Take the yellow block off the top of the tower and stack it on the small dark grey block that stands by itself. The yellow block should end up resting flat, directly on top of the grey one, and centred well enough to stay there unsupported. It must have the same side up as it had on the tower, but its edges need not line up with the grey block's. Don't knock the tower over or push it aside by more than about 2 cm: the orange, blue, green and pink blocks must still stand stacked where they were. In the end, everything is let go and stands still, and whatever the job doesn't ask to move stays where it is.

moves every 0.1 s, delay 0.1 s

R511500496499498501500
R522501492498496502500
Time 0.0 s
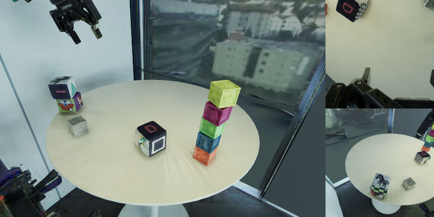C529 R444525396533593517410526536088e378439276

R546502483496491504500
R565503477494488505500
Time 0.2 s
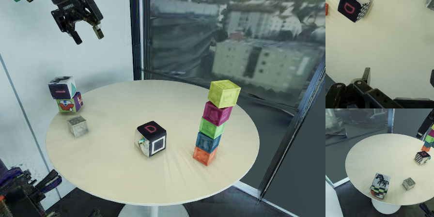C529 R447525395533593517410526534088e379439276

R580503473493485507500
R587503473493483508500
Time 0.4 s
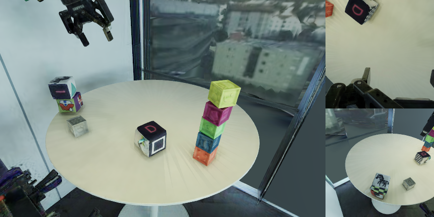C529 R456526390530594516407524528088e381439276

R588503474492482508500
R588503475492482508500
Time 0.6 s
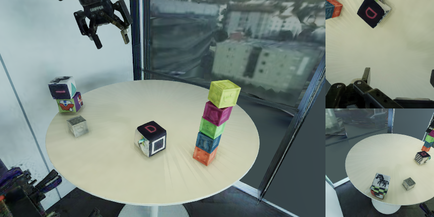C529 R469526384525596515405522520088e385439278

R587503477492482508500
R587504478491482508500
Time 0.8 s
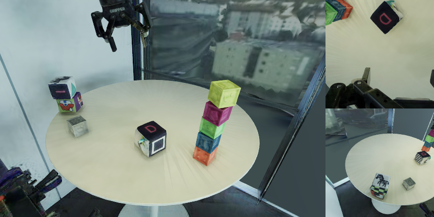C529 R482527379521597514403519512088e390439281

R589505478491482508500
R590505478491481508500
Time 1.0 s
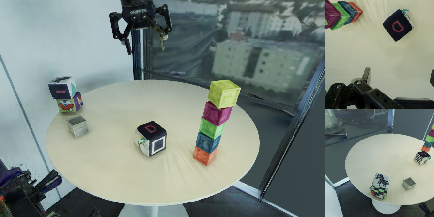C529 R494528373516598512401516503088e396439286

R592507478492481509500
R593508478492481509500
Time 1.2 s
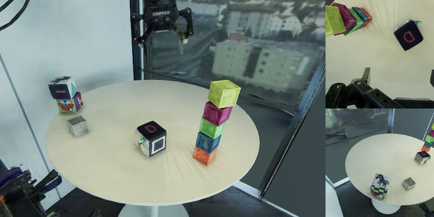C529 R506529368512599509401512494088e403441292

R588510481492483508500
R583512484493484507500
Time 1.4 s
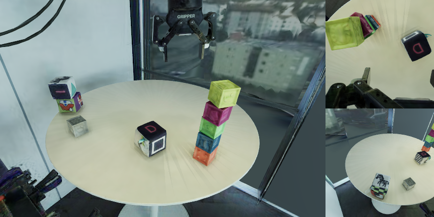C529 R518530363507600506401508486088e412444298

R564513492494487506500
R548513497496489505500
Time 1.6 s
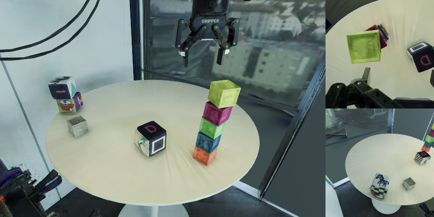C529 R529532358504600502402504479088e420449303

R529507502498493503500
R516501505499495502500
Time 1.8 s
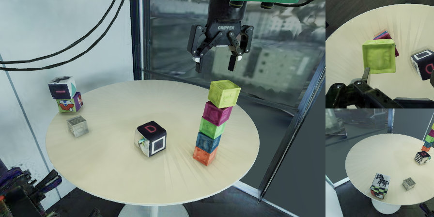C529 R536535357501600500403501474088e426453307

R507496505500497502500
R503493504501497501500
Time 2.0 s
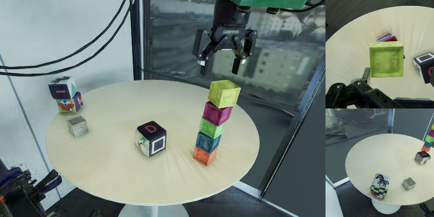C529 R538536357501600499404501473088e429455308

R502494502
R501495502
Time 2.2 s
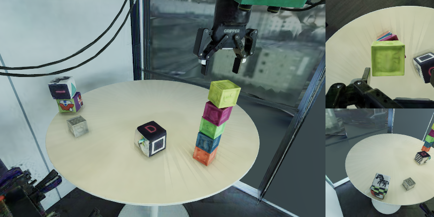C529 R538536358501600499404501472088e429456309

R501497501
hold
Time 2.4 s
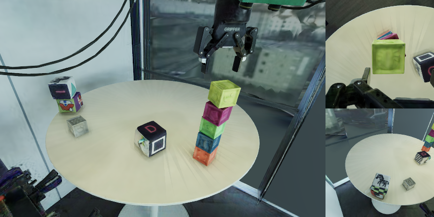C529 R538535358501600500404501471088e429456309

hold
hold
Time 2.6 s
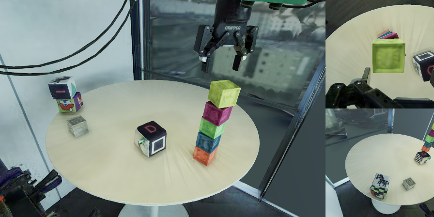C529 R539534358500600500404500471088e430456309

hold
hold
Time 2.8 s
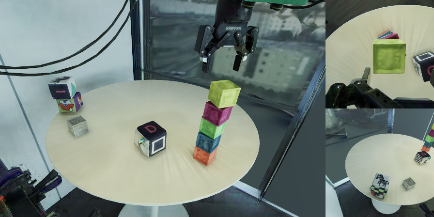C529 R539535358500600500404500470088e430456309

hold
hold
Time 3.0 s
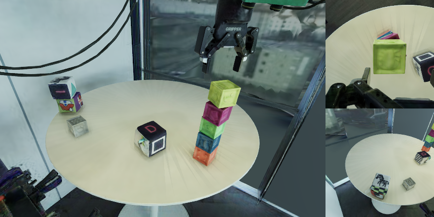C529 R539535358500600500404500470088e430456309

hold
R504499498
R509500497500499500500
R513508496500497500500
R515517495500495500500
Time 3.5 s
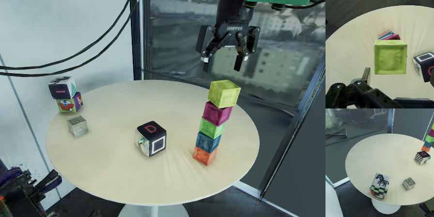C529 R540534358500600500405500470088e431457309

R511525497500496501500
R508529500
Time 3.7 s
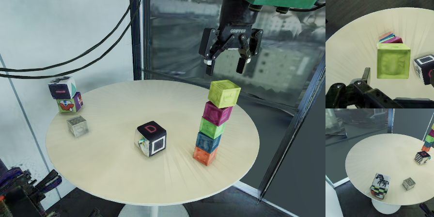C529 R541537356500600500405499468088e432458309

R506528502
R506525504
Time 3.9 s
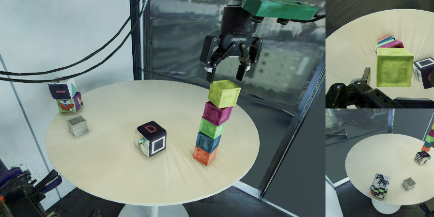C529 R542541356498600499406498467088e434459310

R505520504501499497500
R503517504502499497500
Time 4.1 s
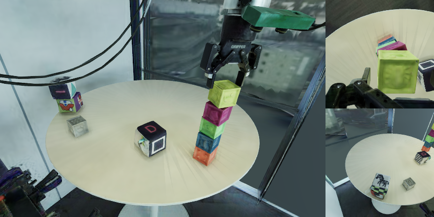C529 R542544356497600499406497467088e435460311

R502514503502500497500
R500511502
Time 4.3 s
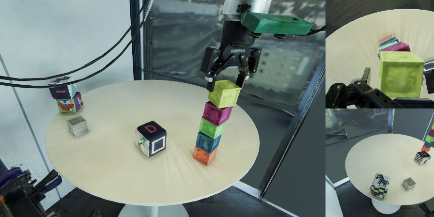C529 R543546356498600499406498466088e435461311

R500508501502500498460
R499506501502500498460
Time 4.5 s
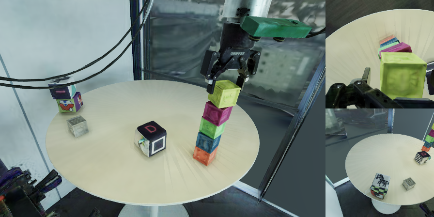C529 R543548356498600499406498466086e435461311

R500505502502500498460
R500505502502500498460
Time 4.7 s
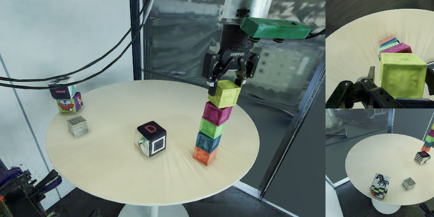C529 R543548356498600499406498466071e435461311

R500505502502500498460
R500504502502500498460
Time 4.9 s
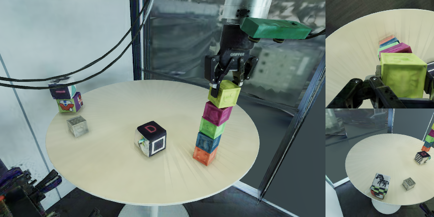C529 R543548356498600499406498466053e435461311

R498504501501500498460
R497503500501500499460
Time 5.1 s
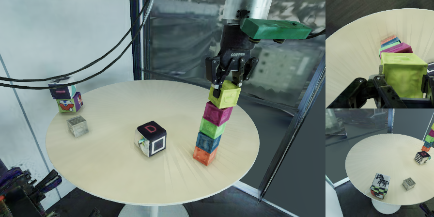C529 R544548357499600499406499466049e435461311

R490494501500500500460
R484487502
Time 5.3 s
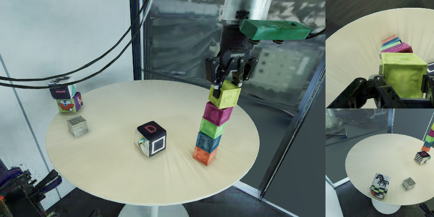C529 R544548357500600500406500466049e435460311

R461481508
R440476512
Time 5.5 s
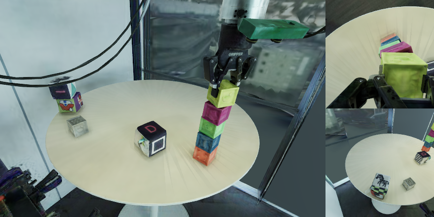C529 R542548357499600501406500466049e434459310

R419477515
R406480514
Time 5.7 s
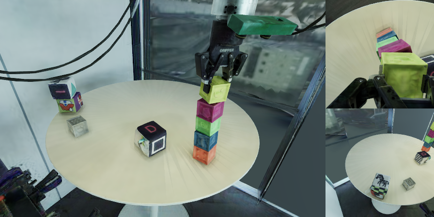C529 R535546361499600502406499465049e429456309

R401485512498501498490
R401490509498502498490
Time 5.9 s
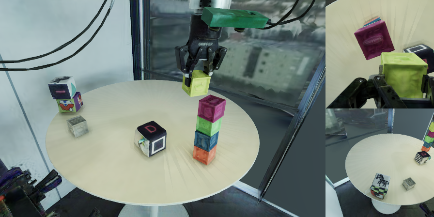C529 R522544366498600501406498465049e422450306

R403495507499502498490
R406498506499503497490
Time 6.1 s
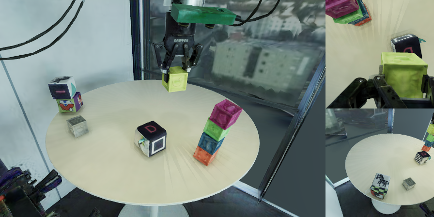C529 R507543370498600501407498464049e414446302

R409502506499503497490
R411504507499503497490
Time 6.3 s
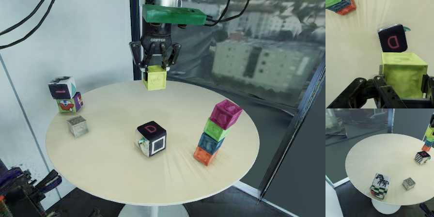C529 R493544373497600501407498464049e407443298

R414508508499502497490
R416510509499502497490
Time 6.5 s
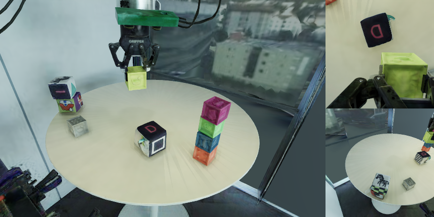C529 R478546376497600501407498464049e401441294

R419514510499503497490
R421517511499503497490
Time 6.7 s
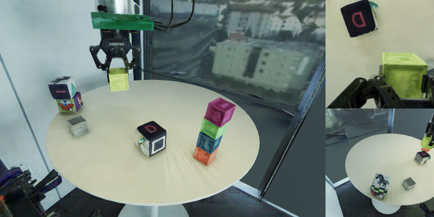C529 R464549378497600501407498464049e396439291

R424522512500503497490
R426527513500503497490
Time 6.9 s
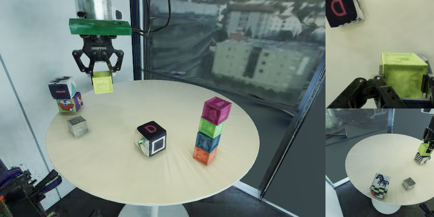C529 R451553381498600500407498464049e392439289

R431535514500503498490
R434542515500503499490
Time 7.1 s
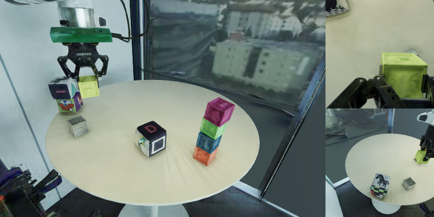C529 R439559383499600499407499463049e390439289

R448550514501503499490
R460557515501504500490
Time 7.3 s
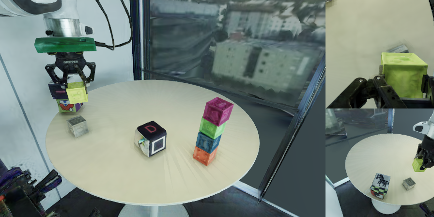C529 R429566384500600500407500463049e389439290

R478551513500504500490
R491543512499504501490
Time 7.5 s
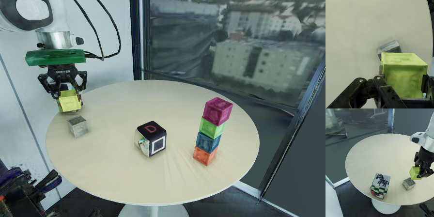C529 R421574385500600500407500464049e390439293

R501525512499503500490
R505511512
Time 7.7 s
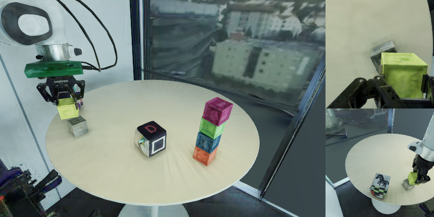C529 R419581385499600500407499464049e392440298

R507501512
R507495512
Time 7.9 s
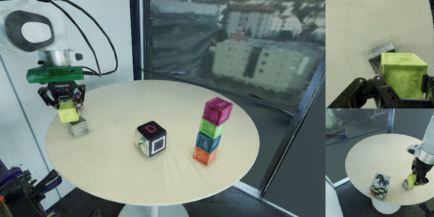C529 R419584385498600500406499465049e394441300

R507494512
R507494512
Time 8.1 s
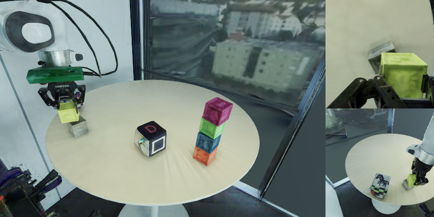C529 R419584385499600500406499465049e394441301

R506495510
R505497507
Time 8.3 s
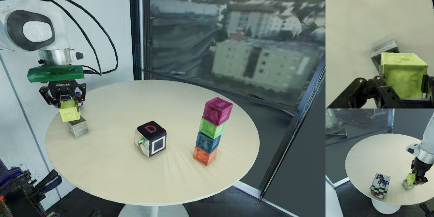C529 R420583387500600501406500466049e394441301

R503500503
hold
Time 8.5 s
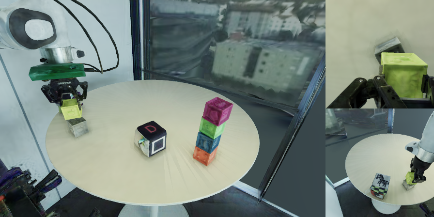C529 R420582388501600501406501466049e394441301

R499502498
R499501498
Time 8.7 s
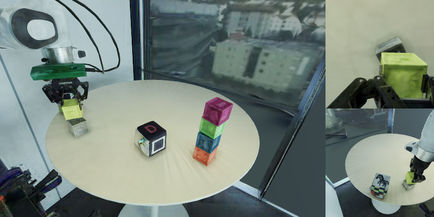C529 R421583388500600501406501466049e394441302

R499500498
R499499499
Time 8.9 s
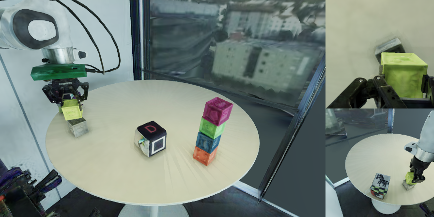C529 R421583388500600500406500466049e395441302

hold
hold
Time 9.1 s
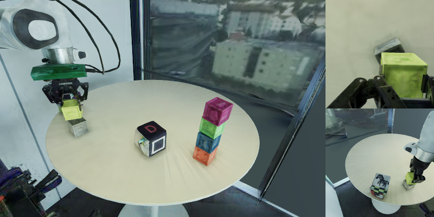C529 R421583388500600499406500466049e395441302

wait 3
R501505498
R502511498
R502515498
R502519498
R501517500
